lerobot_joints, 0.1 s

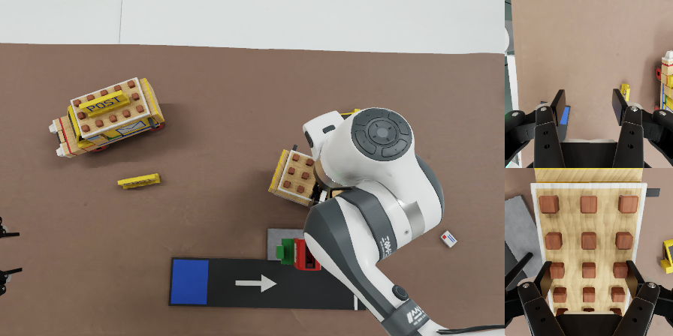R joints -2 10 28 -107 -5 114 -41, 532 -153 170, -5 -1 -100, 94 -34 -4, 78. L joints 7 -32 -8 -132 -5 101 -95, 391 410 292, 0 -1 -100, 99 17 0, 57. Camera 450 10 878, 15 -2 -99, 0 -100 2
{"right_j1.pos": -1.9, "right_j2.pos": 10.4, "right_j3.pos": 28.0, "right_j4.pos": -106.8, "right_j5.pos": -4.6, "right_j6.pos": 114.0, "right_j7.pos": -41.1, "right_grip.pos": 89, "left_j1.pos": 7.0, "left_j2.pos": -31.7, "left_j3.pos": -8.0, "left_j4.pos": -131.9, "left_j5.pos": -4.7, "left_j6.pos": 101.2, "left_j7.pos": -95.4, "left_grip.pos": 66}

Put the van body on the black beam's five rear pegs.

{"right_j1.pos": -2.8, "right_j2.pos": 7.2, "right_j3.pos": 27.4, "right_j4.pos": -109.5, "right_j5.pos": -4.1, "right_j6.pos": 116.1, "right_j7.pos": -41.2, "right_grip.pos": 44, "left_j1.pos": 7.0, "left_j2.pos": -31.7, "left_j3.pos": -8.0, "left_j4.pos": -131.9, "left_j5.pos": -4.7, "left_j6.pos": 101.2, "left_j7.pos": -95.4, "left_grip.pos": 66}
